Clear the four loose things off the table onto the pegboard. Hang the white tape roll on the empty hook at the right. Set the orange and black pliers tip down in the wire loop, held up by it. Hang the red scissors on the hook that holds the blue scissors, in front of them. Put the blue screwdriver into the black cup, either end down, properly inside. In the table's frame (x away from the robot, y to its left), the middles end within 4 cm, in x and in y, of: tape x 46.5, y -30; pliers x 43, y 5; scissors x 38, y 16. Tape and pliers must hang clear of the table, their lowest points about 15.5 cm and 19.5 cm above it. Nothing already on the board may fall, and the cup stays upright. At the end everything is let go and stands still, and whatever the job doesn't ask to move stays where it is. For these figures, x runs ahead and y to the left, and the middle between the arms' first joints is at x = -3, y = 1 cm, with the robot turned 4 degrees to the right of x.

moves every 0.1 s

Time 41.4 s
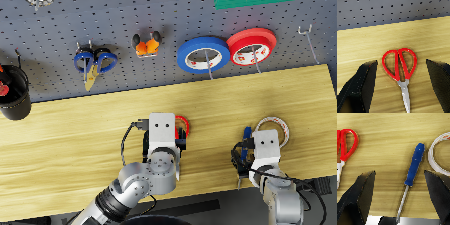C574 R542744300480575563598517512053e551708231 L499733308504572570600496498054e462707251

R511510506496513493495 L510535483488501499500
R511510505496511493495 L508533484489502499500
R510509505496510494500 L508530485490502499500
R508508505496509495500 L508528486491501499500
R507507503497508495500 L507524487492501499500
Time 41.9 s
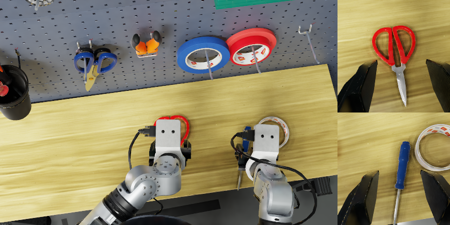C574 R546748302495579561599510495047e545709235 L502744304506580560600495497054e464708250

R505505503498506495500 L506520488493501499500
R502503502499503497500 L504515490495501499500
R503503504499504496495 L503510492496501499500
R504504504498505496495 L502507493
R504504506498506496500 L501506493
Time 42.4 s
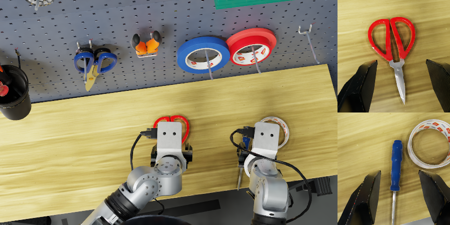C574 R548750303504581558599506486043e542709237 L503747303507582557600494497054e465708250

R505504505498506496500 L501505493
R504505505498506496500 L501505493
R504504505499505496500 L501504495
R502502504500503496500 L502502497
R500500503 L502501498
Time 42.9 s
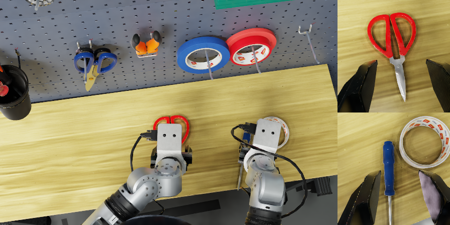C574 R550752304511582555597502478043e540709239 L503748302507582556600494497054e465708249

R498498503 L501501499
R498498503
R497498503
R497498503
R498498502
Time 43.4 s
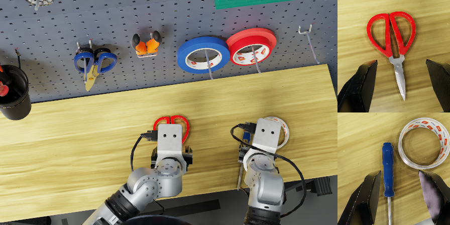C574 R550752304513582556597501477043e539709239 L503748301507583556600494497054e465708249

R498499502
R498499501
hold
hold
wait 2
L501515501494501500500
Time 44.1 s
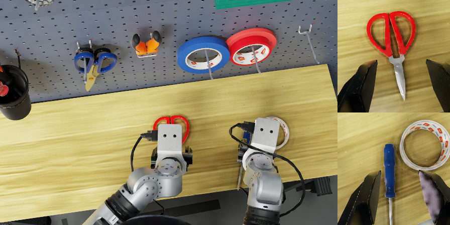C574 R550752305513582556598500478043e539709239 L503749301507583555600494496054e465708250

L503530501487503500500
L502527501489503500500
L499529500489502500500
L500530501490502500500
L499530503493501501500
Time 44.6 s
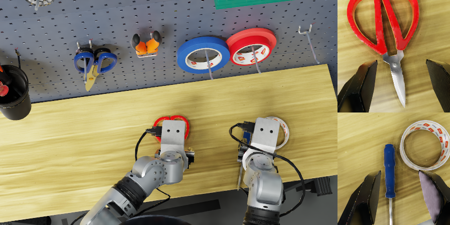C574 R550752305513582556598500478043e539709239 L505760302510591540599492493054e469704255

L496527501496500501500
L495516501499500501492
L496506503501500501492
L497502502501500501495
L498502500
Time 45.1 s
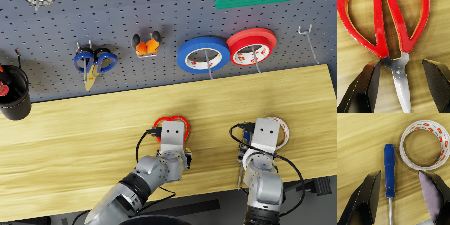C574 R550752305513582556597500478043e539709239 L505765302510592539599492494046e472702257

L498502500
L497502500
L497502499500501501460
L497502499500501501460
L499501499499501500468
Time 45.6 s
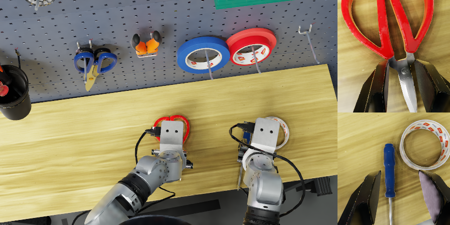C574 R550752305513582556597500478043e539709239 L504766302509591540600493493027e472702257

L500501499499500500473
L500501499499500500474
L500501499500500500474
L498484497505500500490
L496468495510499499490
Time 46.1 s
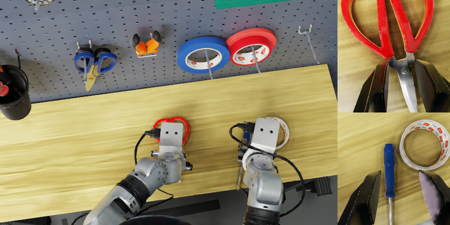C574 R550752305513582556597500478043e539709239 L502765300508591540600494493027e470703256

L497451496514499499490
L503441502518500497490
L503457504513500497490
L501476505507500498490
L502490504
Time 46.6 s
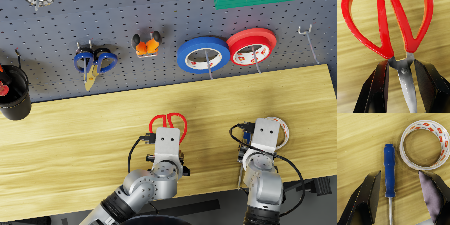C574 R550752305513582556597500478043e539709239 L502751299510584553599493492027e463708248

L500495503
L500494504
L500494504
L500495504
L500497503
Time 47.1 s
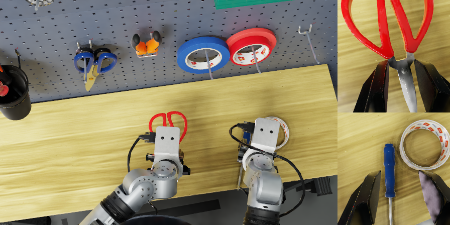C574 R550752305513582556597500478043e539709239 L502750300510584554599493492027e463708248

L500499502
hold
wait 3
L490491502508498501490
L480482504516496502490
L475473505522496502490
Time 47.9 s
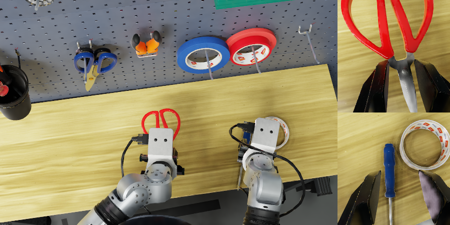C574 R550752305513582556597500478043e539709239 L497747301507578562600495495027e459709246

L477470507524496502490
L478470507524496502490
L478471506524496502490
L477471506524496502490
L477471506524496502490
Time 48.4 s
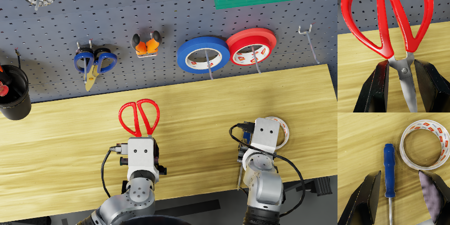C574 R550752305513582556597500478043e539709239 L486735304500553585600499500027e450710238

L476471506524496502490
L475471505524496502490
L475471505524496502490
L475471504524496502490
L474471504524496502490
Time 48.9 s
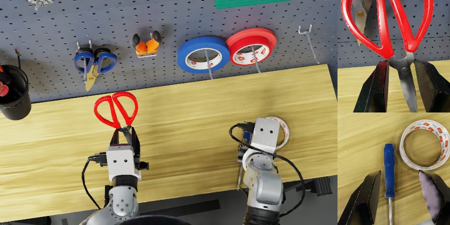C574 R550752305513582556597500478043e539709239 L476724307494521598600500506027e443709233

L473473504523495503490
L471473504523495503490
L471473504523495503490
L469473503523495503490
L469473503524495503490
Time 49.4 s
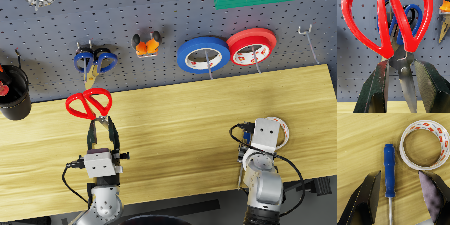C574 R550752305513582556597500478043e539709239 L466713310488491599599498512027e441708232

L478483501516496503490
L489492499508498503490
L497497499
L498499499
L497500499
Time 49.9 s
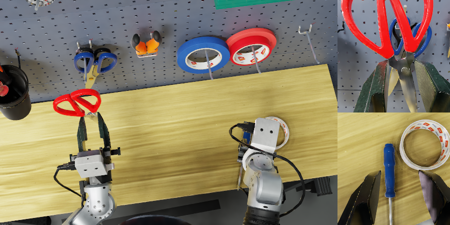C574 R550752305513582556597500478043e539709239 L461709310485477596599498515027e440707232

L497500499
L498500499
L499501499
hold
hold
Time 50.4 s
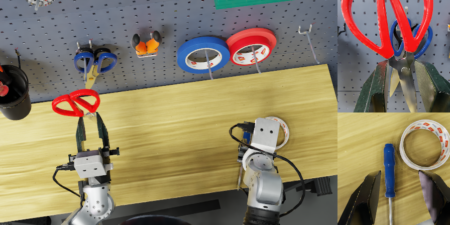C574 R550752305513582556597500478043e539709239 L461708310485477596599498515027e440707233

L497502510
L495502521
L493504529
L494505528
L495505520
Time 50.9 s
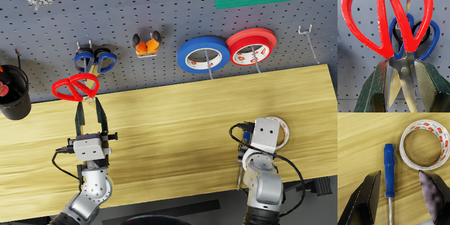C574 R550752305513582556597500478043e539709239 L459709319486476596599500514027e442707239

L497505516
L499505514
L500505514
L499504511
L499504508
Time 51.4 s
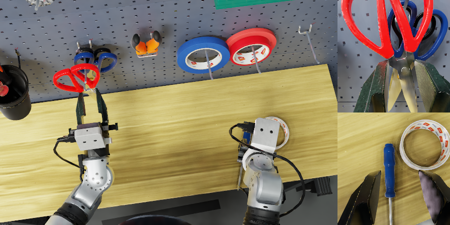C574 R550752305513582556597500478043e539709239 L459712324486477596599500515027e445707243

L500505507
L500505506
L500505506
L500504505
L501502504501501499526
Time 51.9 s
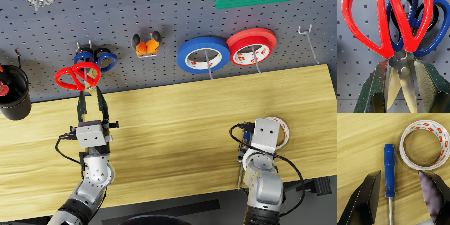C574 R550752305513582556597500478043e539709239 L459715326485478596599500515027e448708245

L500499503501501499526
L501498502501500499521
L501498502
L501498502
L501498502
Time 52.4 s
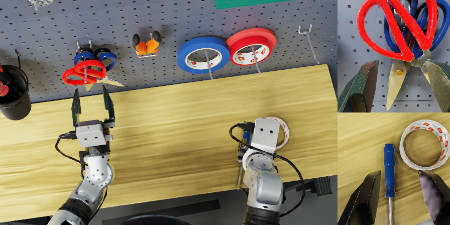C574 R550752305513582556597500478043e539709239 L459714326486476596599499514051e449708246

hold
hold
hold
hold
hold
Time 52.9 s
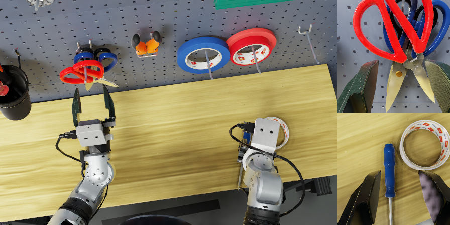C574 R550752305513582556597500478043e539709239 L459714326486476596599499514051e449708246

hold
hold
hold
hold
hold
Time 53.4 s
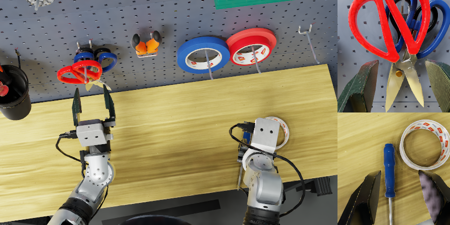C574 R550752305513582556597500478043e539709239 L459714326486476596599499514051e449708246

hold
hold
hold
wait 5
R496511500493499502500 L502503488
R491522500487499503500 L504505476
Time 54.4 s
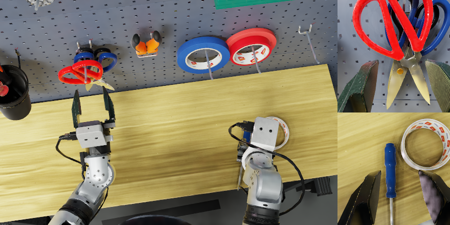C574 R549753305511584554598501478043e539709241 L459716324485478596599499515051e448708244

R490530498485499503494 L507505466
R492532496486500502494 L508503465
R497527498492500500500 L507500477
R500523500496500500500 L504497490
R503513501499500499495 L502497497
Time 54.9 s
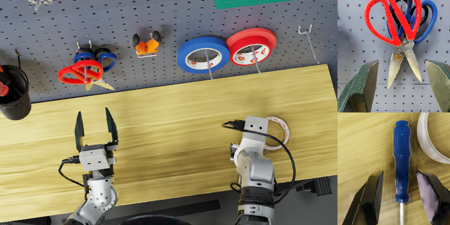C574 R546764304508591541598501479037e538706248 L461717315485477596599498515051e446709237

R502505502500500499495 L501499498
R502499503 L501499498
R502498503
R501498503
R501498503
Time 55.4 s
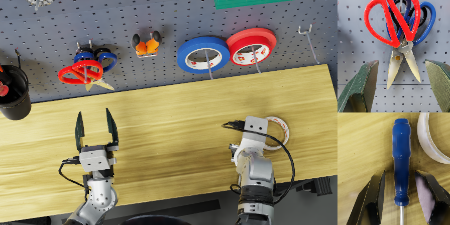C574 R546765304509591540598500478033e538705248 L461717314485477596599499515051e446709237

R501499502501499499468
R501499501501499500468
R500499501501500500482
R501500500500500500485
R500500500500500500485
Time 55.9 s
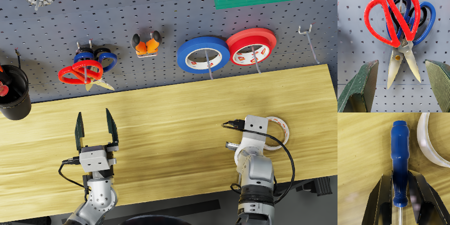C574 R546765305509591541598500479016e538705248 L461717314486477596599499515051e446709236

R499501499500500500485
R498492499
R496486499
R495482499
R496489498
R496491498
